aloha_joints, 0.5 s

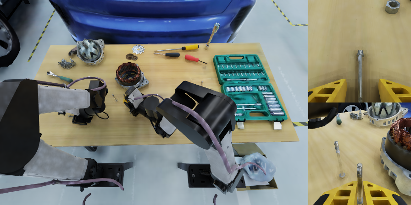R joints 46 129 39 78 -8 -2, 314 137 42, 56 80 -19, 82 -57 0, 4. L joints 1 101 38 -26 -50 -89, 238 362 14, 0 77 -64, 100 0 0, 35. Camera 59 5 557, 41 0 -91, 1 -100 0
[0.011, 1.767, 0.662, -0.450, -0.873, -1.548, 0.37, 0.807, 2.245, 0.688, 1.360, -0.145, -0.035, 0.04]

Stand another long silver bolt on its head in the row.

[-0.002, 1.824, 0.648, -0.446, -0.922, -1.560, 0.36, 0.801, 2.269, 0.700, 1.341, -0.158, -0.039, 0.00]
